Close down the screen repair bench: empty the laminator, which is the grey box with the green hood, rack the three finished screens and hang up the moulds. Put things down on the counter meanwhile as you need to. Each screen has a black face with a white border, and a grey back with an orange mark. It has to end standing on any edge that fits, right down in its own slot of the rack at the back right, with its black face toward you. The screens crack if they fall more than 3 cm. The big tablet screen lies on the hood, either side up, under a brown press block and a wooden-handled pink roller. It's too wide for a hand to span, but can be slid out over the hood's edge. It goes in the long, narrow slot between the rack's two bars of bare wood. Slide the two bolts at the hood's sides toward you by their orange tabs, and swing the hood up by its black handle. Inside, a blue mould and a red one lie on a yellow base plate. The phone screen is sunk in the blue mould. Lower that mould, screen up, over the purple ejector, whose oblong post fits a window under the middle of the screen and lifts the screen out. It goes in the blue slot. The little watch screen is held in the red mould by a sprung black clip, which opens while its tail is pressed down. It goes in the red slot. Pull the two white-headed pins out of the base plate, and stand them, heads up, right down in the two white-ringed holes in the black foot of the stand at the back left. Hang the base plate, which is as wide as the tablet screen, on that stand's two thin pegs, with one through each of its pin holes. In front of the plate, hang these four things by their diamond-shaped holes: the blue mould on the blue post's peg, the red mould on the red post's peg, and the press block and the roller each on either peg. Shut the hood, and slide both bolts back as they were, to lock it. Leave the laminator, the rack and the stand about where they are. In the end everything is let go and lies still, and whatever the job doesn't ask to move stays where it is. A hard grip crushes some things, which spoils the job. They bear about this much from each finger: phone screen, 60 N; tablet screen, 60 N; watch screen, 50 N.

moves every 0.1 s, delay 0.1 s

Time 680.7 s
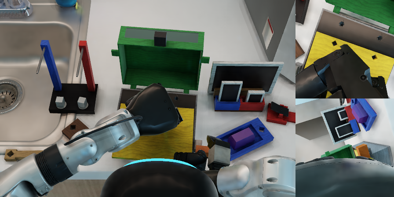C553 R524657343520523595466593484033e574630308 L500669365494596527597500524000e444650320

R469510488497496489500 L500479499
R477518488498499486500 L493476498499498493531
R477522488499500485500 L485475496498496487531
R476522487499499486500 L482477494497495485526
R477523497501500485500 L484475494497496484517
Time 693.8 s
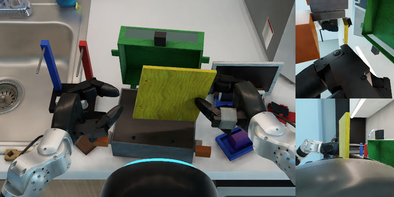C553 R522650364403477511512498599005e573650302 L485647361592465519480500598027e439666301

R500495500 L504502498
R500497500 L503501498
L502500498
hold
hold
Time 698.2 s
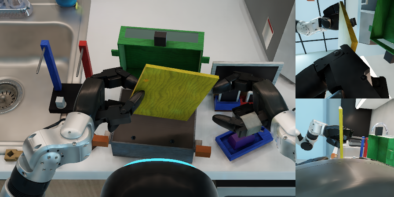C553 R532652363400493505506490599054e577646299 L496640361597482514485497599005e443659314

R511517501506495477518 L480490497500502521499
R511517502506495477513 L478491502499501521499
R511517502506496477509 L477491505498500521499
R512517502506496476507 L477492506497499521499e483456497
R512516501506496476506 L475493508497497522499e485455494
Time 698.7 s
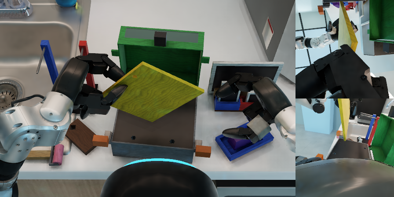C553 R535658363403526497493483598070e578642300 L488634360599515509492490599005e436643317

R512515501506495476505 L474495507497496521499
R512515501506495476505 L476496507497497520499
R512515501506495476505 L470502507497495521499
R512515501506495476505 L468506507498494522499e493472485
R512514500506495476505 L466511507498494522499e493476484
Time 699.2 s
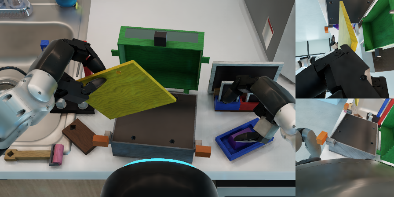C553 R540664363418557494479480596071e578638301 L478632361588547510495489599005e431626314

R513514500506494476500 L467512507498495522499
R513514500506495476500 L466514507498496522499
R513513500506495476500 L464512507499496522499
R513511500506495476500 L463512509500496522499
R514510500506495477500 L466512511500496521499
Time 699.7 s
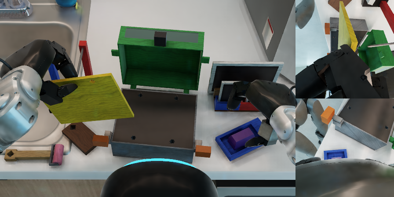C553 R544669363443582493464483592072e578636301 L465638363567573511495490599005e429619308

R510507500504497484500 L475507509501496515499
R509507501503498486500 L481507511502496510499
R508506502503498487500 L486508512503496507499
R508505502504498487500 L488508513503497506499
R506505501503498489500 L489507512503497505499
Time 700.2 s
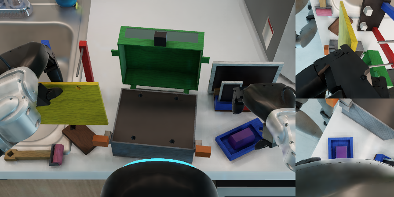C553 R548672363464593494456489589072e578635302 L458644366552585510495491599005e429618308

R505503501502498492500 L490503510503497503499
R505503503502498492500 L492501510503497502499
R505504503502498492500e499505501 L494499511503497501499
R507504504503499490500e499505502 L495499512503497501499
R508503505504499490500 L494499512503497500499
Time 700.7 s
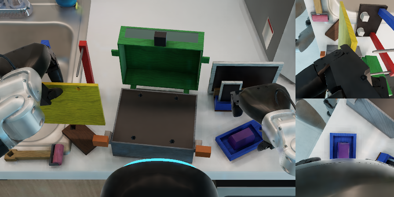C553 R548673363475597494451493587072e577635303 L457647369549586510495491599005e430620310

R508502506504499490500 L494499512503497500499
R506503504502499493500 L493497510503497500499
R504502502501500495500 L494496507503498501499
R503500502 L493495505503498501499
R503500502 L494496504503498501499
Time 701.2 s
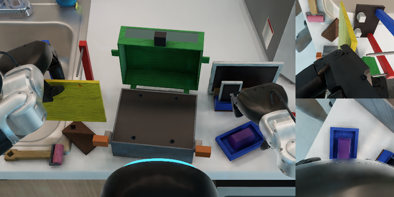C553 R550674364484599496449495586072e577636303 L457648371549586511495490599005e431620312

R503500502 L494495504503497500499
R503500501 L494495504503497500499
L495495504503497500499
L497497502
L498498501
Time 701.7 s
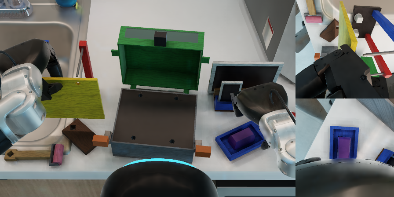C553 R550674364485599496448496586072e577636304 L456647372549586513494488599005e431621312

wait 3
L500500501
L500500502
L500501503
L500501503
L501501503
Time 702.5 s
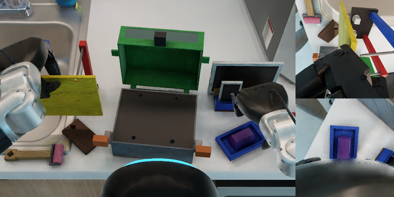C553 R550674364486599497448495586072e577636304 L455647373549586515492487599005e431621312

L501502503
L502502503
L501501503
L501501503
L502501503
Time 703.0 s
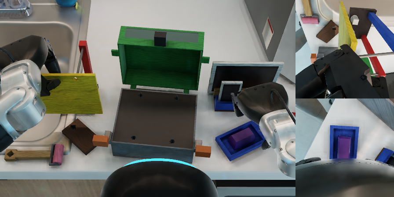C553 R550674364486599497449495586072e577636304 L455647374549586515492487599005e431621313

L502501503
L502500504
L502500504
L502500504
L502499502
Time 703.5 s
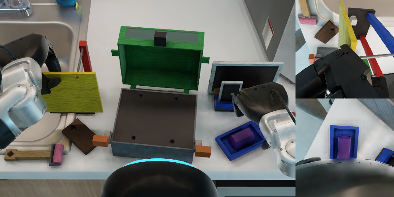C553 R550674364486599497449495586072e577636304 L455648376549586515492488599005e432621314

L502499501
L502499501
L502499501
L502499500
hold
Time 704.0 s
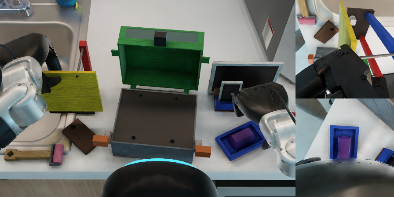C553 R550674364486599497449495586072e577636304 L455648376549586515492488599005e432621314

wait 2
L501500502500501501499
L501500504
L500500505
L499500506
L499500504
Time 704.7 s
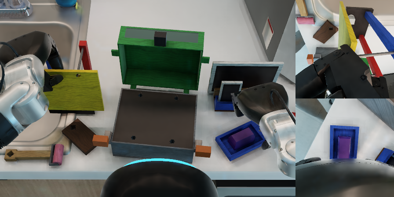C553 R550674364486599497449495586072e577636304 L456648377548587514494488599005e433621315

L499500502
hold
hold
L499500504
L499500508
L499500511
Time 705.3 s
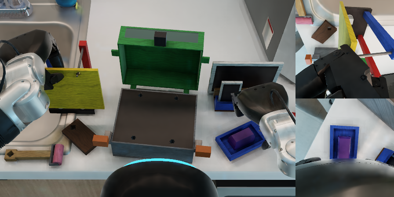C553 R550674364486599497449495586072e577636304 L456648378548587514494488599005e434621316

L499500512
L498500512
L498500512
L498500511
L498500511
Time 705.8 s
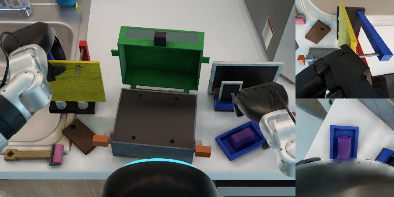C553 R550674364486599497449495586072e577636304 L456648383548586514494488599005e436622319

L499500511
L499499510
L498499508
L498500507
L499500508
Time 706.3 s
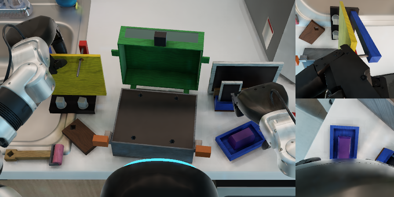C553 R550674364486599497449495586072e577636304 L456648388548586514493488599005e439622321

L499500507
L500500505
L499501503
L499501502
hold
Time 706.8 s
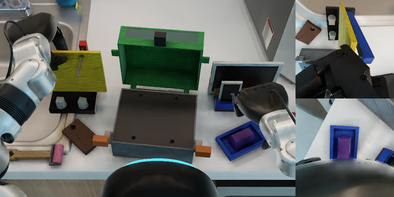C553 R550674364486599497449495586072e577636304 L456649390548586514493487599005e441623323

hold
hold
R499505500 L499501500499500500520
R499509500500499500500 L500500500499500500520
R499510500 L500500500500500500512
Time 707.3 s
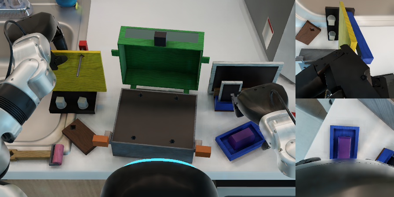C553 R550675364485599496449495586072e577636304 L456649390548586514493488599008e441623323

R499509500 L500500499500500500509
R498508500 L500500499500500500507
R498508500501498500500 L499500499500500500506
R498508500 L499500500500500500505
R498507500 L499500500500500500505
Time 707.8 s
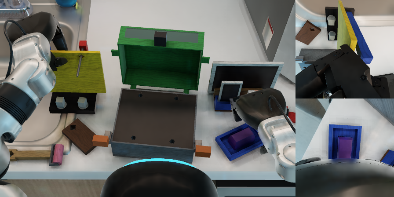C553 R550679364485599497448495585072e576638304 L456649390548587514493487599014e441623323

R498505500 L500501500500500500505
R498503500 L501501500500500500505
R498501500
hold
hold
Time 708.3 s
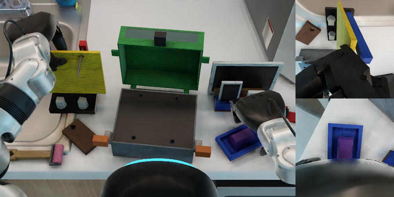C553 R551680364486599497448495585072e576639304 L456649390548587514493487599015e441623323

R499501499500499500467
R499501499500499500467
R499500500500500500477
R500500500500500500490
R500500500500500500491
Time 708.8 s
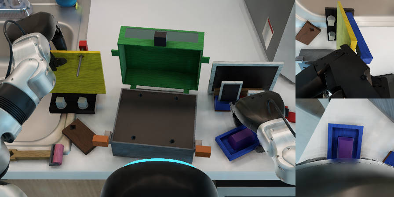C553 R550681364486599497447495585054e576639304 L456649390548587515493487599015e441623323

R500500500500500500491
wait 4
R500490500 L496493498
R500481500 L493487497
R498473499 L491482497
R497471500 L490480497
R490472503500494502490 L492478485499505499500
R482473506500488503490 L497478473497511497500
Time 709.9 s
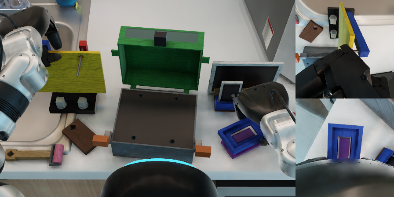C553 R551672364487599497447496585054e577635304 L454643389549586513494488599015e439620321

R480477506500486502490 L503481469497514497500
R476477505499483502490 L508488474497514497500
R470476505499480502490 L506492479498511497500
R479483503500486502490 L503495488499507498500
R477487501500486502490 L502496489499506498500
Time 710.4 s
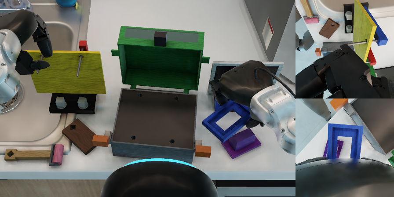C553 R540662367487599494427495568054e575632308 L452638378553585502508492599015e433617313

R471486499499483502490 L500498486499506498500
R461486498500478502490 L499498482498507497500
R460491496499477501490 L500498481498508497500
R474496497499485501490 L502498488499506498500
R475499498500486500490 L500501489499506498500
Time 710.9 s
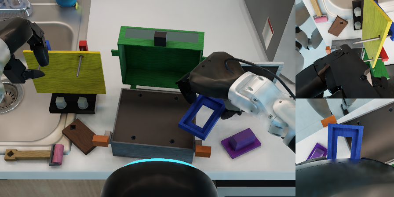C553 R526658367489599490411494545054e570632314 L451637372555583496516494599015e429617308

R469501498500484500490 L498505487498506498500
R474500499500486500490 L498504489498505498500
R474502499500486501490 L499503488499506498500
R470504498500484501490 L498504486499506497500
R472502498500486501490 L498503488499505498500
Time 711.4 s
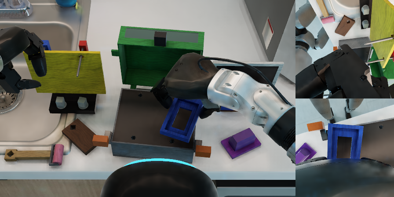C553 R514660366492599487403495525054e563632320 L450639367556582490523496597015e427617304

R472503497500485500490 L499503489499506498500
R469503498501484500490 L499504487498506498500
R472502498500486501490 L498503488498505498500
R476502497500488501490 L499507490498506497500
R478502497500489500490 L498511492498506497500
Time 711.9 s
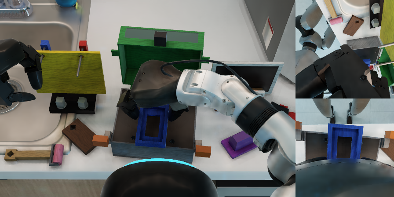C553 R501663365495599486400495501054e552633326 L448641362557581483531498595015e425618299

R476501496500488500490 L497512493498505497500
R481500497500490501490 L496509495499504498500
R490499499500495501490 L497505497
R495501500 L496505496499502498500
R497503500 L496507495499502498500
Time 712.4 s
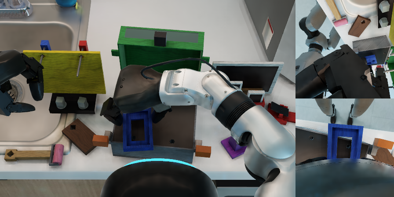C553 R493665364498599485401496486054e544633328 L448645359557579477538500593015e425619298

R497504500 L496508495498502498500
R497505499 L496507496499502498500
R497505499 L496506496499502498500
R497505499 L497506496499502498500
R497503500 L497503497
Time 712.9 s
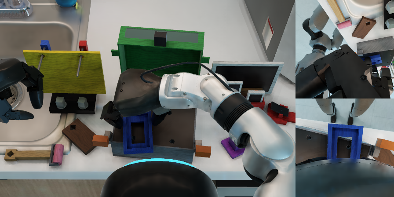C553 R493667364498599486401496486054e544634328 L447649358556578473542501591015e424619297

R497502500 L497501499
R498501500 L498500500
R498500499 L498500500
R498500499
R498500499
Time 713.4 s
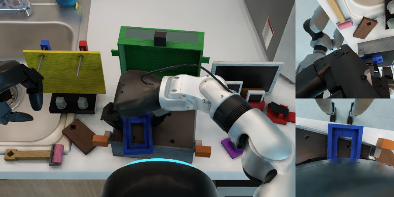C553 R493668364498599486401496486054e544635328 L447649357557578472543501590015e424620297

hold
R498500499
R498500499
R498500499
hold
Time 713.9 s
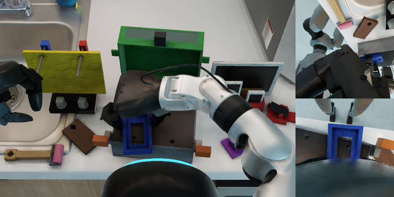C553 R493668364497599486401495486054e544635328 L446649357557577472542501591015e424620297

hold
hold
R499499499500500500522 L508494498503507501540
R499499499500500500522 L515488496505514503540
R499499500500500500515 L521485496507519505540
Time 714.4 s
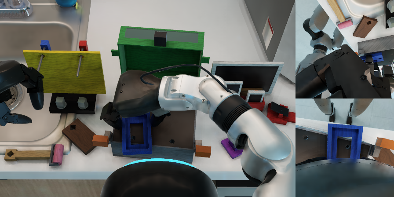C553 R493669364498599486401496486057e543635328 L447648357556577471545500589029e424620297

R499498500500500501511 L524484497508521505540
R500483501500500501508 L527487499508522505532
R500469502500500501507 L528489501508521505523
R514470498499504502506 L525492505507518505515
R527479493497507503505 L522494506506515505510
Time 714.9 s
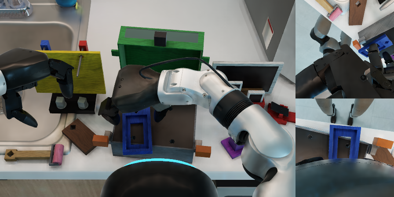C553 R493663364498599485401496487065e545633328 L458643356543584465570494571066e426620301

R535487488496509503505 L520495507506514504508
R531488485496507504505 L521496507506513504506
R532488486496507504505 L522497508506513504506
R532488487496508504505 L523497509506513504505
R534487488496509503500 L525500509506514504505
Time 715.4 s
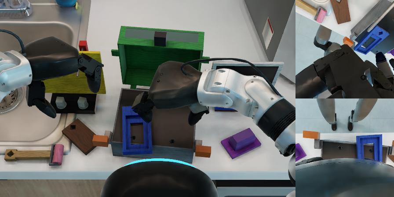C553 R510659360493598480400493502066e561631321 L468642359531588464584493554070e429621309

R533488487496508503500 L525502509506513505505
R534488487496508503500 L525504509506513505505
R534489488496508504500 L526509509506513504505
R535489488496508504500 L526514509506513504505
R534489488497508503500 L526516508506513504500
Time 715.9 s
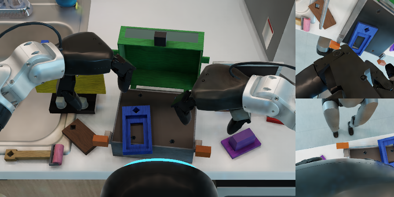C553 R527655354486596474402491518066e573629310 L480644363520592466593493536071e436622318

R535488488497509503500 L523521508505513505500
R536488488497509503500e514496475 L522525507505514505500
R533490489496508503500e510497478 L518525507505512504500
R523491494498505503500 L513517504504509503500
R520490497500505502500 L507514505503507503500
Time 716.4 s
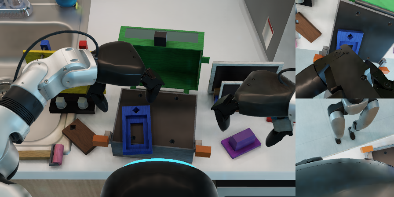C553 R543652348480593470406490532066e579626299 L490654365509595470598496517071e443627325

R519493496499505502500 L506513505503507503500
R520494496499505501500 L505514505503507502500
R516495497499504501500 L503512504502506502500
R514495497499504501500 L504510503502505502500
R512496498499504501500 L503507503502504502500
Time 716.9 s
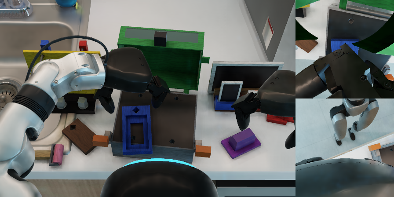C553 R550650346477592469408489537066e580624296 L492660368505596473600497508071e448629327

R511497498499504501500 L503506502502504502500
R511497498500503501500 L503506501501504502500
R511498498500503501500 L504506501501504502500
R510498499500503501500 L504506501501504502500
R507498499 L502503501501503502500
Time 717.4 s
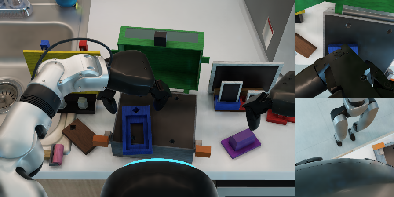C553 R553649345474592469409488540066e580623294 L493663369503597474600498504071e451630329

R505499500
R504499500 L502499499
R503500500 L504499499
R503500500 L504499499
R503500500 L503498500
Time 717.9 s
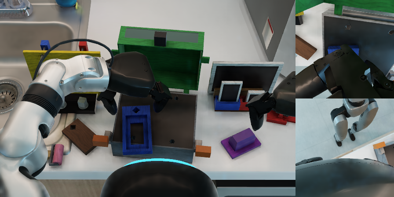C553 R554648344474591469410488541066e580623293 L493664369502597474600499503071e452631329

R502499501 L502498500
R501499501
hold
hold
hold
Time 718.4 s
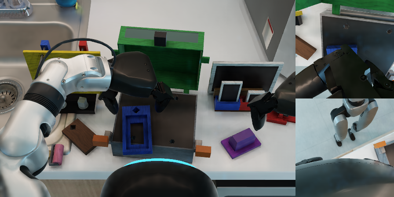C553 R555648344473591469410488542067e580623293 L493663369501597475600499501071e453630329

L500505500
L500509499
L500510499
L499511499
L498511500
L499512499
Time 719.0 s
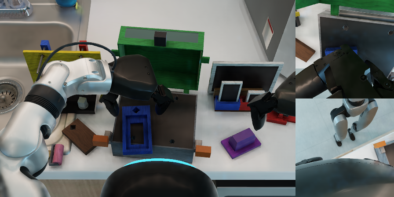C553 R555648344473591470410488542067e580623293 L494666369501597475600499501071e452631329

L499511499
L499509499
L499507499
L500505499
L500504499
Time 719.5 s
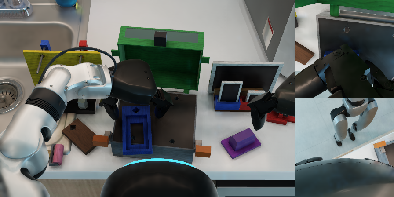C553 R555648344473591470410488542067e580623293 L493668369501597476600499501071e452632329

L500504499
L499504498
L499504499499499500468
L500502499500499500468
L499501501500499500478
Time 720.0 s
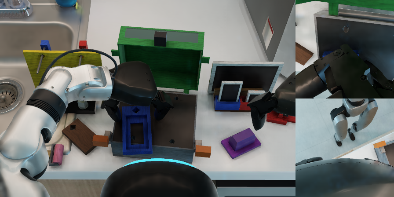C553 R555648344473591470410488542067e580623293 L493669368501597475600499501060e452633329

L499501500500500500491
L499500500500500500491
L500501499500500500491
hold
hold
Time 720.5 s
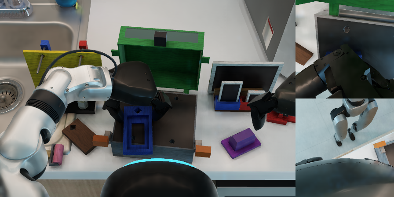C553 R555648344473591470410488542067e580623293 L493669368501597475600499502054e452633329

hold
hold
R506505506500508497493 L499490500
R511511513501515495493 L499480500
R515516517501520492500 L494472490507500499490
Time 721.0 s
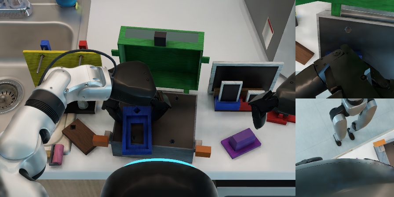C553 R556649346472592472412488546066e581623293 L493669368500597475600500502054e450632328

R515517518501520492500 L490468480516500498490
R512513512500515494500 L496477480515501498490
R512513512501515494500 L499483479517503499490
R514515514501517493500 L491483480520502499490
R517517518501521492500 L480484480524501499490
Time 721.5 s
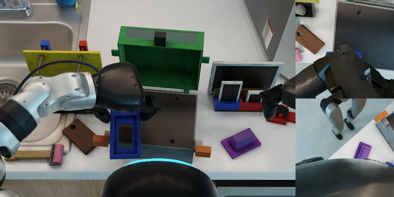C553 R561654352473594480427494568064e581623292 L486660362501600493600500504054e437628319

R517518519501522492500 L482486480525503499490
R517518518501522492500 L479489486525503499490
R518518518501522491500 L477490489526504500490
R518518519502522491500 L475491494526504500490
R518517519502522490500 L474492497526505501490
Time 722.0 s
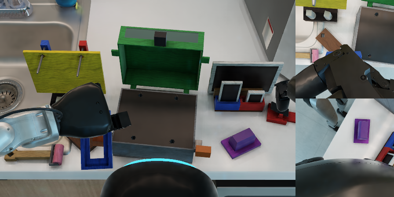C553 R568661359477597488452499588064e580626295 L473656355502596527600497503054e425624302

R519515519503522490500 L474492502526505501490
R520514519502523490500 L473493505526504502490
R517510517502518491500 L475494509525503502490
R516507514502515492500 L476496511524503502490
R515505511502513493500 L478496514525502502490
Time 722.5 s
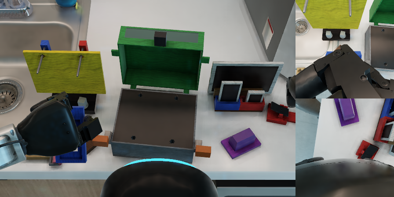C553 R573669366485599495480502598064e578631302 L462653356504581559600497497054e423621292

R512505511502512493500 L476496515525501503490
R512504511502511493500 L479495515525500503490
R512504511502511493500 L479495515525500503490
R512504511502511493500 L480494514525500502490
R512504511502511493500 L480493514525500503490
